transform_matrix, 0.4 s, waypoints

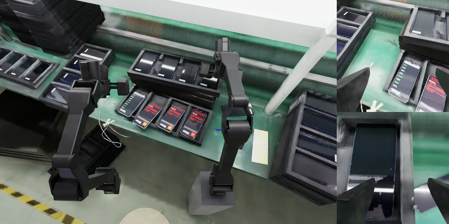R 468 -262 192, 47 -18 -87, -30 -95 4, 68. L 356 226 277, 77 -1 -64, -1 -100 -1, 86. Camera -149 -35 866, 53 2 -85, 1 -100 -2
right matrix: 0.832 -0.300 0.467 0.468 -0.242 -0.953 -0.180 -0.262 0.499 0.037 -0.866 0.192; gripper: 0.068
left matrix: 0.640 -0.014 0.769 0.356 -0.014 -1.000 -0.006 0.226 0.769 -0.007 -0.640 0.277; gripper: 0.086

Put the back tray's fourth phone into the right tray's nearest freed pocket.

right matrix: 0.838 -0.304 0.454 0.471 -0.261 -0.953 -0.157 -0.241 0.480 0.013 -0.877 0.201; gripper: 0.086
left matrix: 0.639 -0.014 0.769 0.356 -0.014 -1.000 -0.007 0.226 0.769 -0.006 -0.639 0.277
